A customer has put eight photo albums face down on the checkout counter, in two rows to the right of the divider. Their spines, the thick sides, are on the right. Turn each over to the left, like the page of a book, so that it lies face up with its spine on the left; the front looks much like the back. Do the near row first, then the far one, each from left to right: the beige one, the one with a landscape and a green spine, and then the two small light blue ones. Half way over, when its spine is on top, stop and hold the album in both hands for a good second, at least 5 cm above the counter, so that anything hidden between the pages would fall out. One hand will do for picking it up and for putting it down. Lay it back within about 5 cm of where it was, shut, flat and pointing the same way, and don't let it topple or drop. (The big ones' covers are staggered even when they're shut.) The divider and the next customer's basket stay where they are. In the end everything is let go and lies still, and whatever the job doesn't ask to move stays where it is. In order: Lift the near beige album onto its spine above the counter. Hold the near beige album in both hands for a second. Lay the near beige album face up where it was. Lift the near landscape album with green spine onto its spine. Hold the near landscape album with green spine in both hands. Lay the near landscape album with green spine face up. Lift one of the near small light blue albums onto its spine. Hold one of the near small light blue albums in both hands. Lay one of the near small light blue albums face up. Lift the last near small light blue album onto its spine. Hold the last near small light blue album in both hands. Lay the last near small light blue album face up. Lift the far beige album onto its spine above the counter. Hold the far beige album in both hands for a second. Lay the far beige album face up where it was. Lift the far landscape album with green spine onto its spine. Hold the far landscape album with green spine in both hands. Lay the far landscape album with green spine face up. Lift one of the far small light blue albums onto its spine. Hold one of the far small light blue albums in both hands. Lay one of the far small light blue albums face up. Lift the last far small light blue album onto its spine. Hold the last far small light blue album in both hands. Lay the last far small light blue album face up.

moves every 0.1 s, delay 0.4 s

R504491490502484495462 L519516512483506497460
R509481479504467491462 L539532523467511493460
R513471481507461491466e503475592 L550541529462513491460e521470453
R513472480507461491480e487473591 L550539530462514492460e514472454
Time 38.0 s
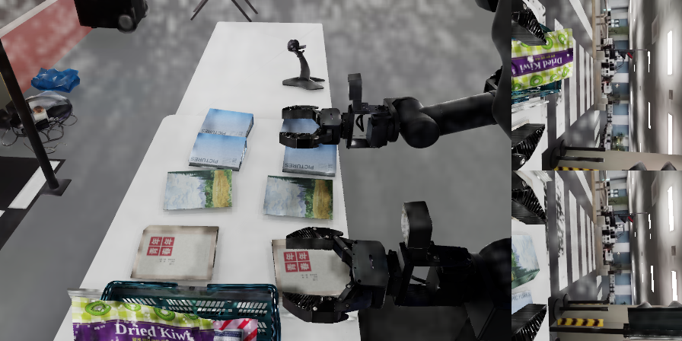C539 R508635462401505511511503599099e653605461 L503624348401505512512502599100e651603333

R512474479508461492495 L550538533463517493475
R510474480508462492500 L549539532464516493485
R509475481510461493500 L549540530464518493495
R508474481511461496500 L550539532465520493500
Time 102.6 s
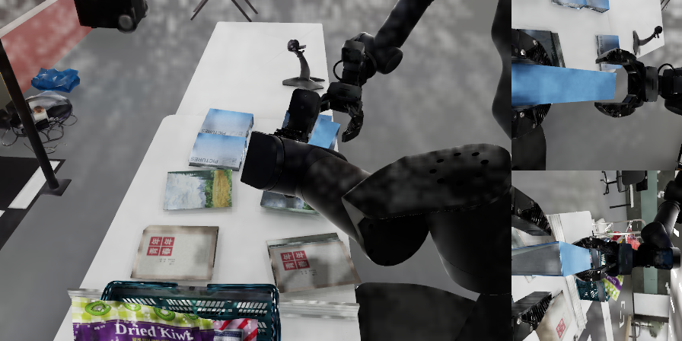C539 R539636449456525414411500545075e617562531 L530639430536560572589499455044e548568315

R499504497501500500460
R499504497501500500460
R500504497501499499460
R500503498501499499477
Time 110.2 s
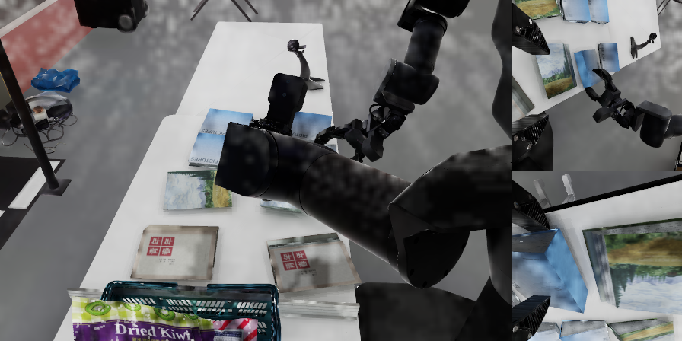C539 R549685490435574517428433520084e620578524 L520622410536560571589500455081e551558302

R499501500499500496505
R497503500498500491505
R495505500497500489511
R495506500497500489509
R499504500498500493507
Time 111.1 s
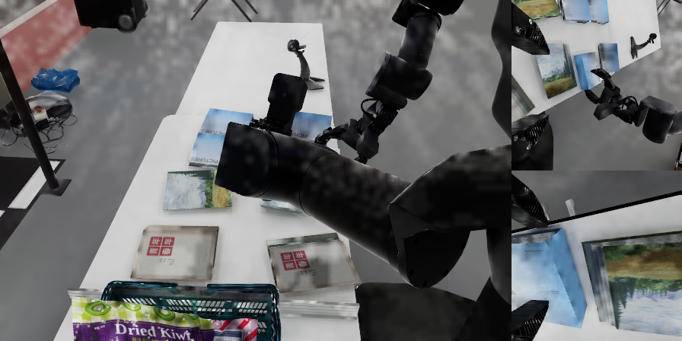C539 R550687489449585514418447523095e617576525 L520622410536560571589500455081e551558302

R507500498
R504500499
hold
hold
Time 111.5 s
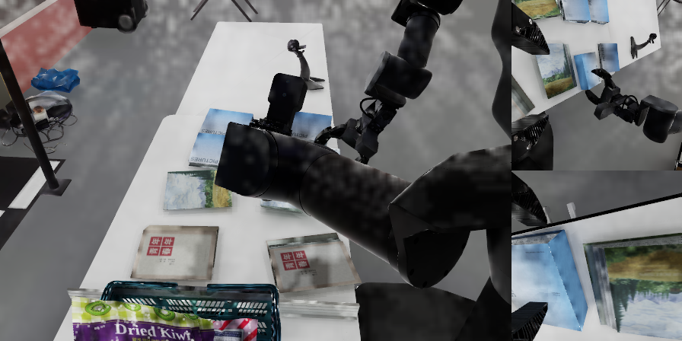C539 R552688488450586513417448523096e616576525 L520622410536560571589500455081e551558302

hold
R502480504493514505500
R502460508485529510500
R498458514481535513460
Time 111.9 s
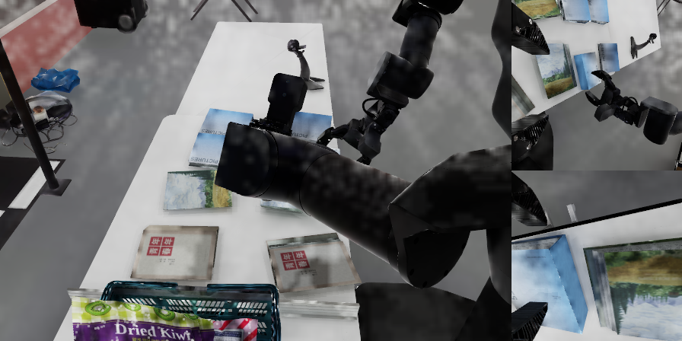C539 R553688488450586514417449523096e617575525 L520622410536560571589500455081e551558302

R498468516479536514460
R502479519479537514460
R505486520479537514461
R507490519478536514477
R508491519477535514487
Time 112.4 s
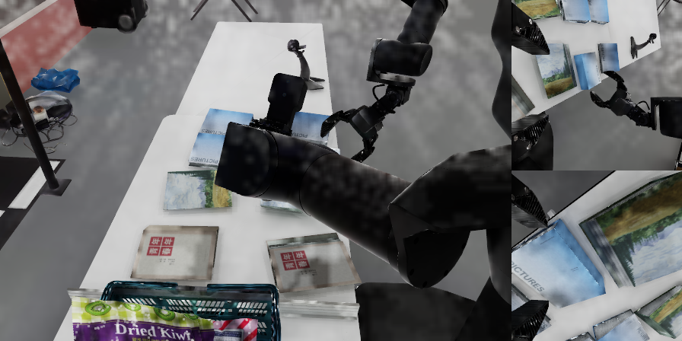C539 R553675490444582515443449564085e622566529 L520622410536560571589500455081e551558302

R508493519477535514495
R508494519476535515500
R508497516475534516500
R508499517475533517500
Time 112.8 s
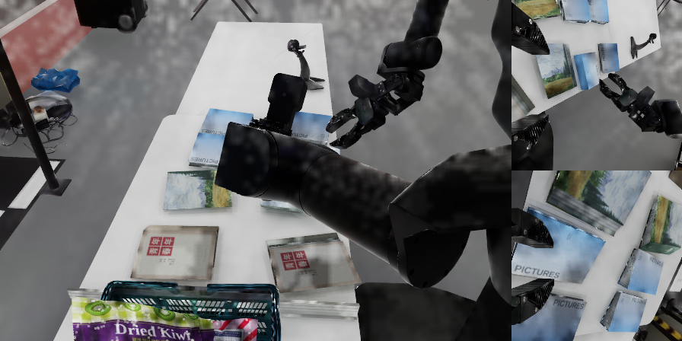C539 R554667498436573522503474597039e625557531 L520622410536560571589500455081e551558302

R506500517475533518500e552529473
R505500518475533519500e551529467
R504500519474533520500
R504501518475532520500
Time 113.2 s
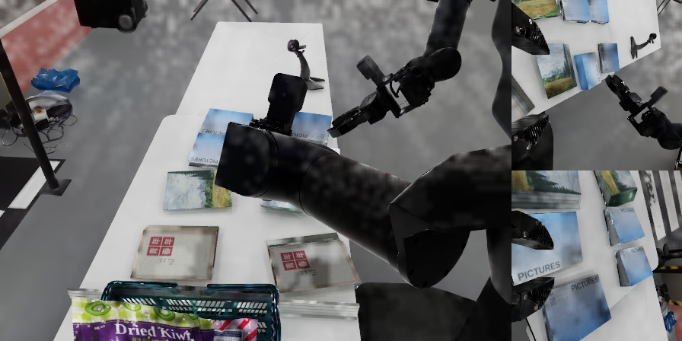C539 R556665504432567529551516585038e637563526 L520622410536560571589500455081e551558302

R503503517475532521500
R501503516474532522500
R500513517474531523500
R500524518475529524500
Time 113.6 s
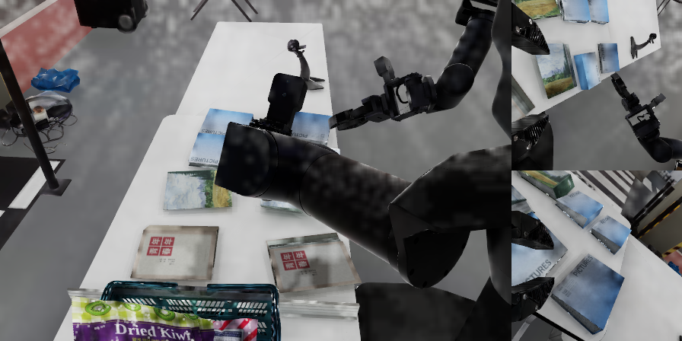C539 R558665509429561536570554547038e653573515 L520622410536560571589500455081e551558302

R501517514486518514500
R500503510497506504500
R498498504
R500499502
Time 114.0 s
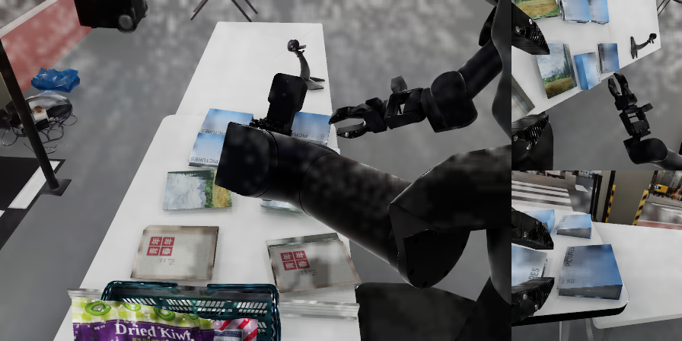C539 R559671514429554545556582490038e663583499 L520622410536560571589500455081e551558302

R500500502
hold
hold
hold
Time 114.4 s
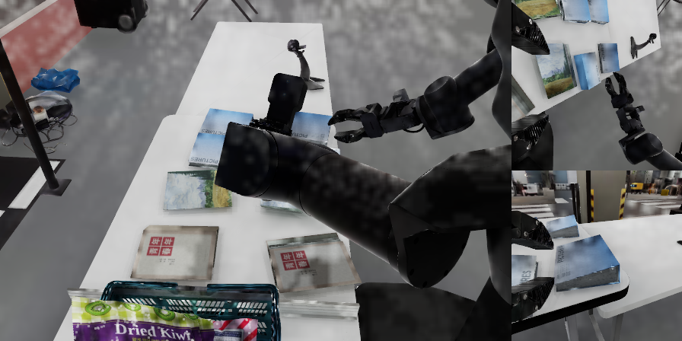C539 R559673517429552548548585478038e665587492 L520622410536560571589500455081e551558302

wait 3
R499510501500499498485
R497520502499497497485
R497525501498496496489
R497525501498497496500
R496519501499498497500
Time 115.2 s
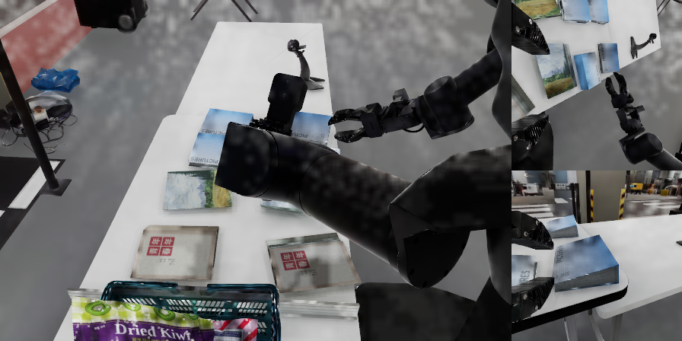C539 R559675517430552548549585479035e664587492 L520622410536560571589500455081e551558302

R495513502
R493507503500500500495
R492504503500500500495
R491502502499500500494
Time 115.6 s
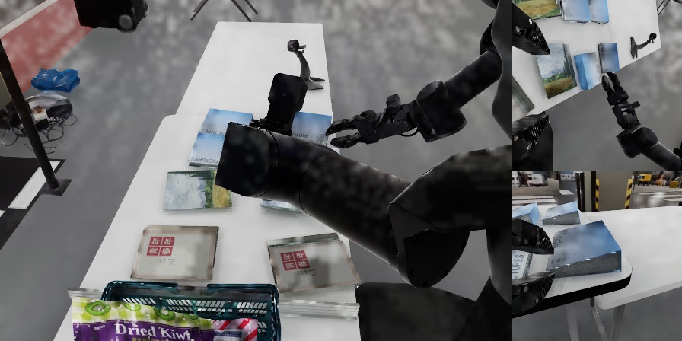C539 R557684518430557544553582479025e661589494 L520622410536560571589500455081e551558302

R493502502
R497502501500500500480
R501503501500500500481
R502503499500500500488
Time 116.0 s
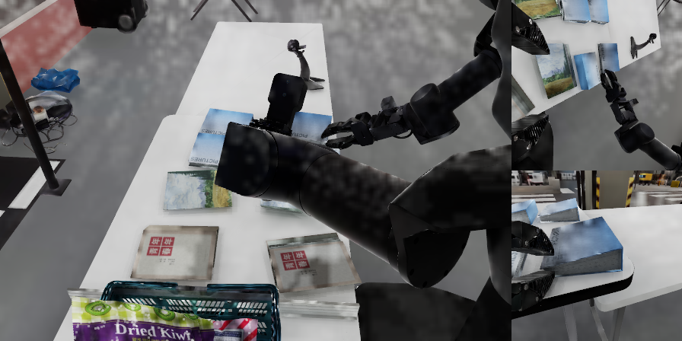C539 R554686520430557544553582479020e658591494 L520622410536560571589500455081e551558302

R504504498499500499492
R505500493499500499493
R506496489499500499493
R505490489
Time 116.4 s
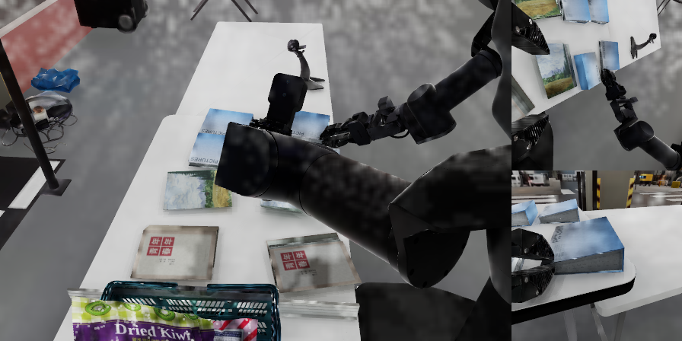C539 R553685521430556544553582479008e658592495 L520622410536560571589500455081e551558302

R503486490
R502481492e510493497
R500477494e510493498
R497482499500501500514
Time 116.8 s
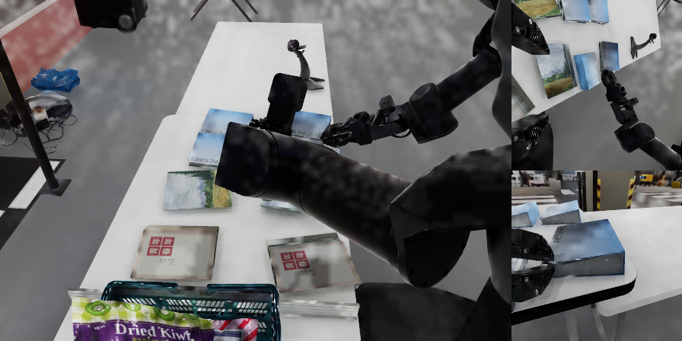C539 R554683518430556544553582479006e659591494 L520622410536560571589500455081e551558302

R494489502500500500510
R495494502501500501508
R497497501
hold
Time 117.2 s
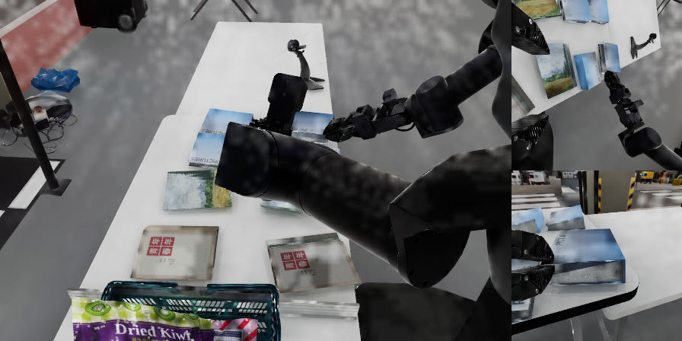C539 R554676516431558543554581478005e662588494 L520622410536560571589500455081e551558302

hold
hold
hold
R500502504497505506514
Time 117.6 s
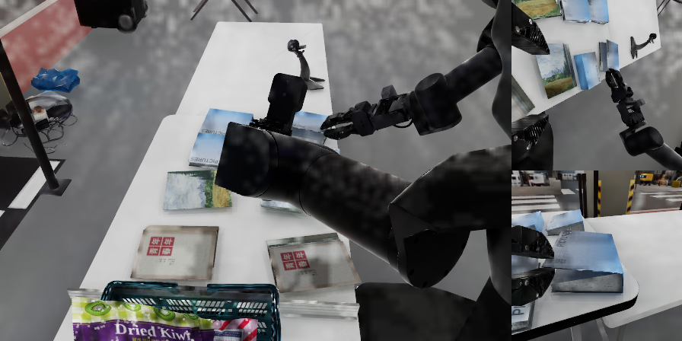C539 R552675517430556544553582479013e662588495 L520622410536560571589500455081e551558302

R499503510495511513514
R498506514496512514511
R495506515497510512500
R491507514498505506500
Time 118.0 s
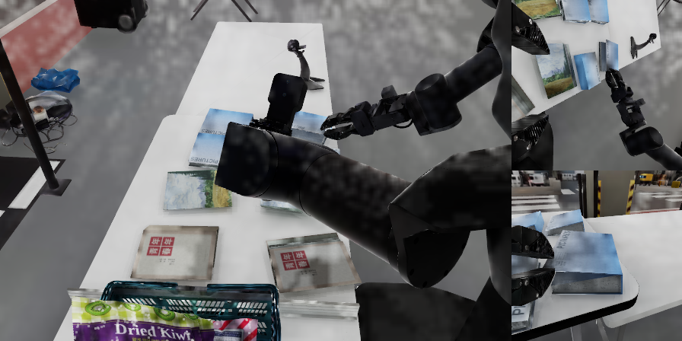C539 R552675517429556544551583478015e662589493 L520622410536560571589500455081e551558302

R488507512
R491504507500500500473
R497502502500500500473
R501500499500500500481
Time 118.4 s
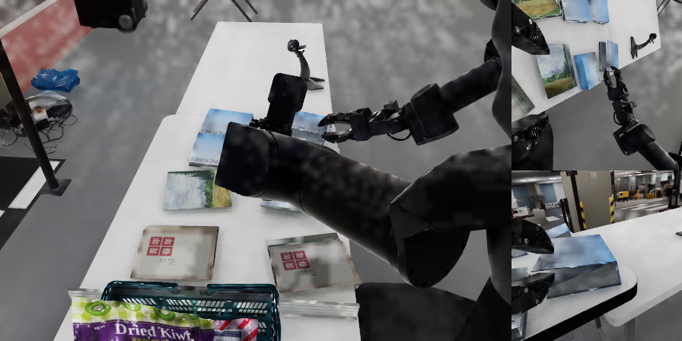C539 R551677521427546551533589467027e661594486 L520622410536560571589500455081e551558302

R503502497499500499489
R504497497499500499489
R504493497499500500489
R502486495509496496490
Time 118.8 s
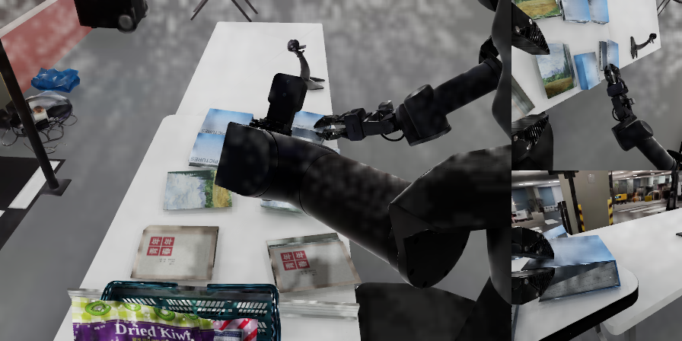C539 R548678524427545552532589468011e659596486 L520622410536560571589500455081e551558302

R500481494518491492490
R498481488520488493493
R498483487521486494500
R498482489523484496500
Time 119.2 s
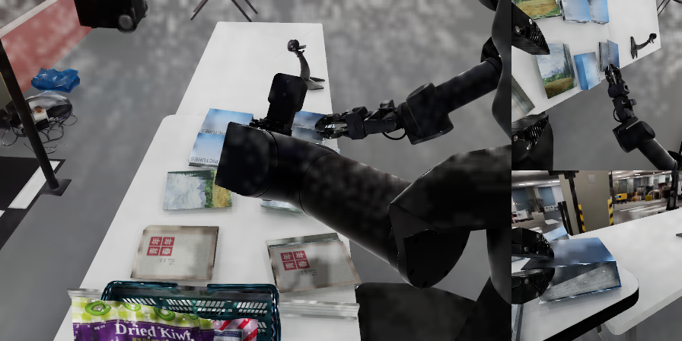C539 R549675523427544552533590470009e660595486 L520622410536560571589500455081e551558302

R499483491524483497500
R499483491524482498498e501491512
R498482492524481499498e500490512
R499483493524482499498
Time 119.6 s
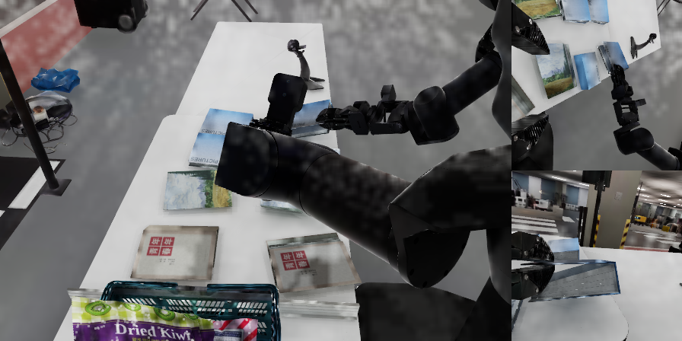C539 R547665520420532551543590510002e659592492 L520622410536560571589500455081e551558302

R499482493525482499498
R499483488524481500498
R499484487523480501498
R499487482521479503498
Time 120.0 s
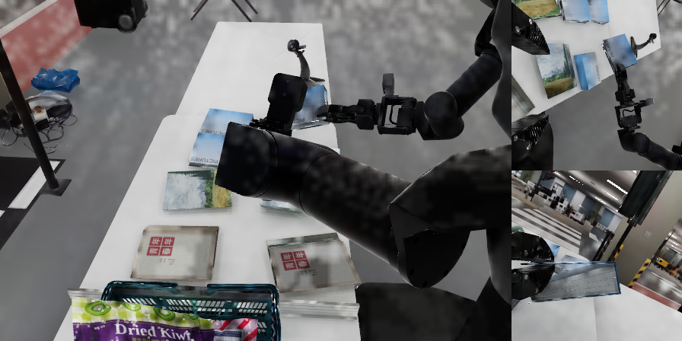C539 R546657516409518537536578551002e658588498 L520622410536560571589500455081e551558302

R499489478520479504498
R499494470516478505498
R499496465513477507498
R499500459511476508498
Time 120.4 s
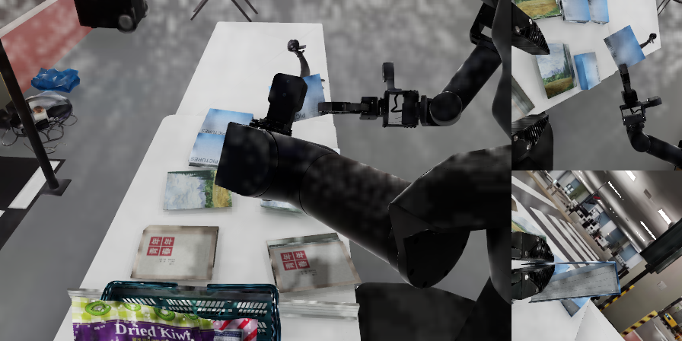C539 R545651511402509516518559579002e656585504 L520622410536560571589500455081e551558302

R498501456509476509498
R498502455508475509498
R498502455508475509498
R497502456508476509498e479518492
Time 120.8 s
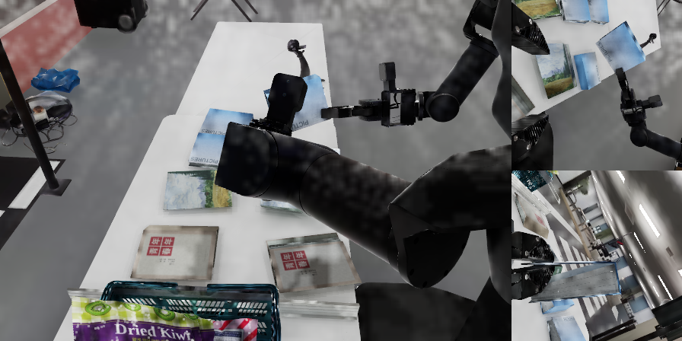C539 R545648494402499479480538590002e651586507 L520622410536560571589500455081e551558302

R497501455508476509498e477518492
R496501457508476510498
R495500457508476510498
R495501455508476509498
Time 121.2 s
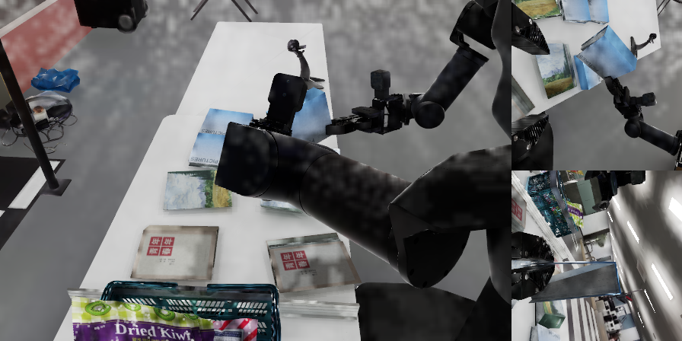C539 R546650474418492444444523579002e643593505 L520622410536560571589500455081e551558302

R496500455508476509498
R496499474504486506498
R495498493501496502498
R498500501
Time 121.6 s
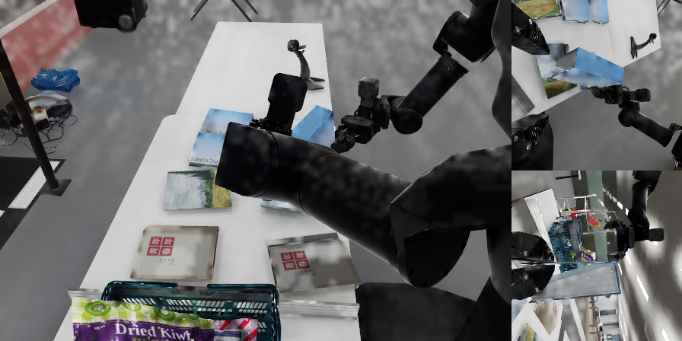C539 R546651455444491417417506555002e633599502 L520622410536560571589500455081e551558302

hold
hold
hold
hold
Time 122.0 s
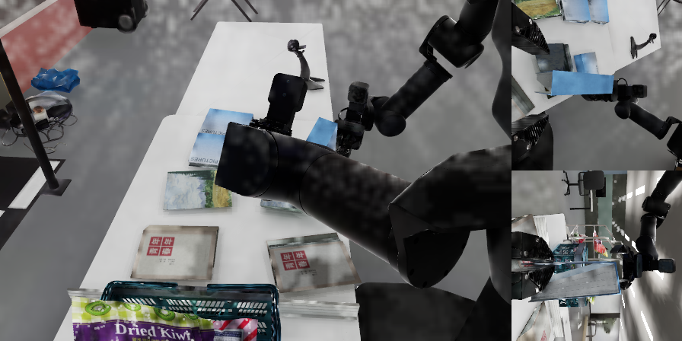C539 R545651448456493411410500544002e627601502 L520622410536560571589500455081e551558302

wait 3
L505509511
L510518522
L512518520
L511518518
L510520522
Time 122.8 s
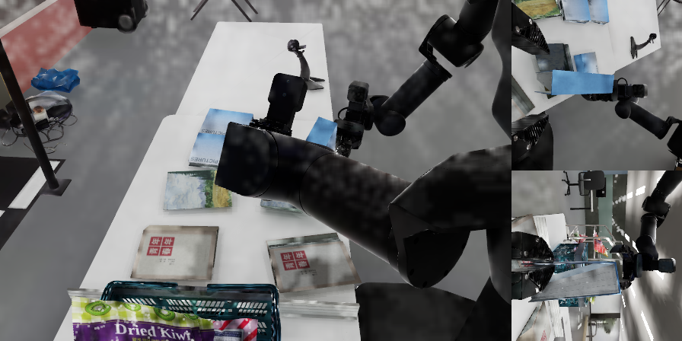C539 R545650448456493411410500545002e627601502 L520623411536560572590500456081e551559302

L511518519
L510518518
L510521522
L511518519
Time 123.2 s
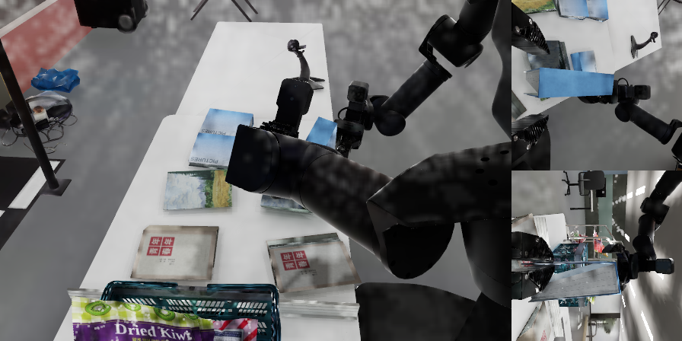C539 R545650448456493411410500545002e627601502 L525629419536560572590500455081e549562307

L505510508500500500460
L500505503500500500460
L500504503500500500460
L501503503500500500476
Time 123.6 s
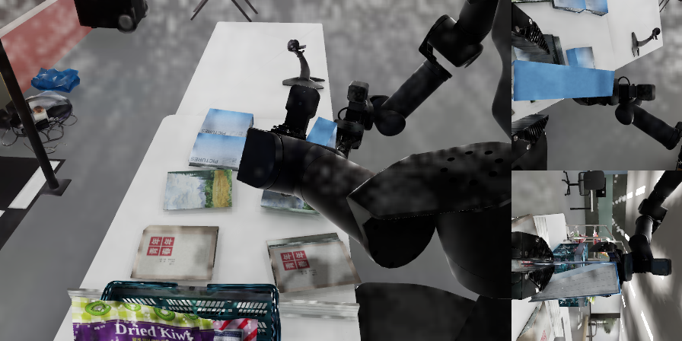C539 R545650448456493411410500545002e627601502 L530637429536560572589500455081e548567313

L504502502500501500485
L504502502500501500485
R500499501499501501514 L504502502500501500485
R500499502499501501507 L504502502
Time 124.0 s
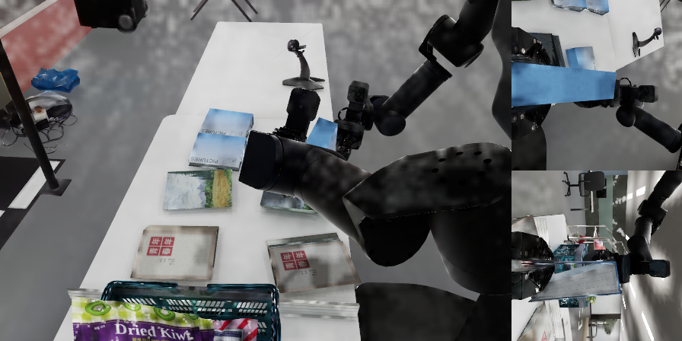C539 R545651448456493410410500544002e627601502 L529638429535560572590500456046e548568314

R505501509 L504502501
R508502518 L505501501
R507499521504500498540 L503501499
R505495520507500496540
